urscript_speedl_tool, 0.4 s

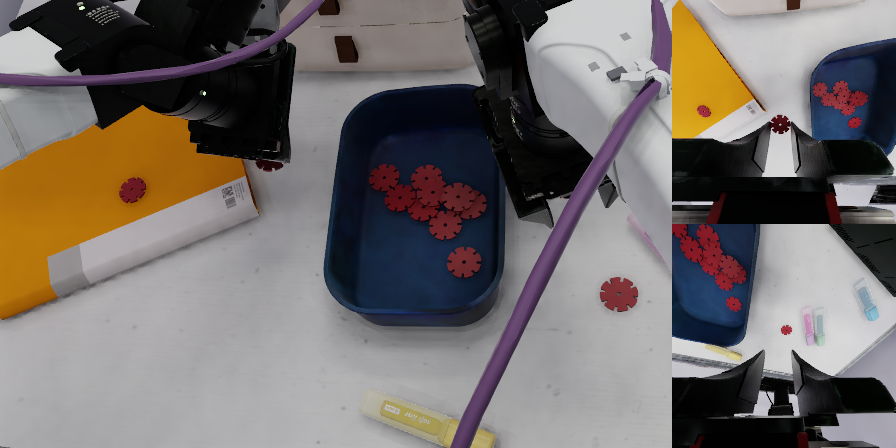R 31 559 306, 0 97 26, 97 -5 22, 41. L -231 577 415, 8 88 46, 97 5 -26, 30. Camera 689, -24 85 47, 96 27 0

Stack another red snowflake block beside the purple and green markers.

speedl(in_tool([0.077, -0.129, 0.021, 0.22, -0.10, -0.99]), a=5) # right
rq_move(130) # right
speedl(in_tool([-0.071, -0.261, -0.045, -0.14, 0.14, 0.04]), a=5) # left
rq_move(195) # left
